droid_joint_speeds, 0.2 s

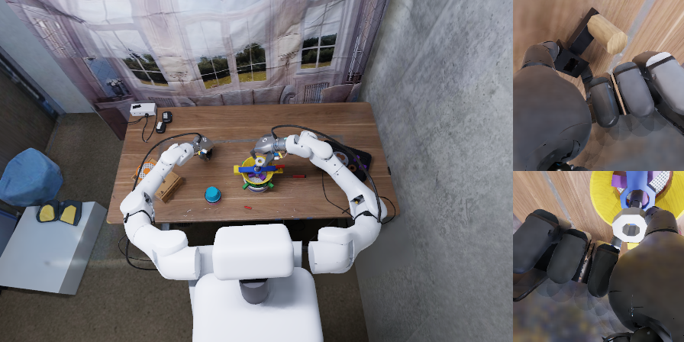R joints -22 -50 -36 -113 -25 19 52, 488 -46 226, -1 1 -100, -74 -67 0, 39, tips -53 -144 231, -52 -196 233, -17 -148 130, 6 -146 128, 25 -145 122. L joints 6 48 67 -71 46 -18 -13, 640 230 44, 11 29 -95, 94 -35 0, 32, tips -79 145 219, -81 188 220, -37 148 124, -17 150 123, 3 155 118. Camera -130 -5 1335, 46 -2 -89, -5 -100 -1

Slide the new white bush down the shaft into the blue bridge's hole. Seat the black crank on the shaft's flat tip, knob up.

[0.07, 0.08, -0.09, 0.14, -0.03, 0.15, -0.02, 1.00, 0.000, 0.000, 0.000, 0.000, 0.000, 0.000, 0.000, 0.000, 0.000, 0.000, 0.000, 0.000, 0.000, 0.000, 0.000, 0.00, 0.00, 0.00, 0.00, 0.00, 0.00, 0.00, 1.00, 0.000, 0.000, 0.000, 0.000, 0.000, 0.000, 0.000, 0.000, 0.000, 0.000, 0.000, 0.000, 0.000, 0.000, 0.000]
